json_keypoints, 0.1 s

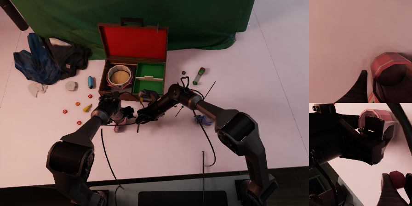R 300 113 77, -18 70 -69, 21 -66 -72, 23. L 337 211 35, 15 3 -99, 19 -98 0, 73. Camera -2 56 903, 42 -1 -91, -7 -100 -2
{"right": {"points": [322.0, 29.0, 160.1, 295.7, 126.7, 92.1, 304.5, 98.5, 61.5]}, "left": {"points": [319.0, 208.1, 153.9, 345.3, 165.3, 35.4, 327.8, 257.0, 35.1]}}

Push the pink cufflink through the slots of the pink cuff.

{"right": {"points": [321.9, 28.8, 160.0, 296.2, 124.4, 89.7, 303.7, 100.4, 63.7]}, "left": {"points": [316.5, 209.2, 152.6, 343.3, 167.0, 33.8, 325.5, 259.3, 34.2]}}
